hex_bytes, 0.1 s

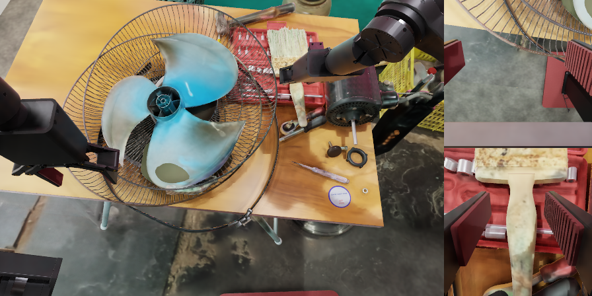R 194 582 437, -2 87 49, 100 -1 5, 49. L -219 512 165, 2 100 0, 100 -2 5, 86. Camera 643, 3 91 41, 100 -3 0

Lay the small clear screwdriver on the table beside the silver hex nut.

8128027BA8008008006B3800800800800800800000
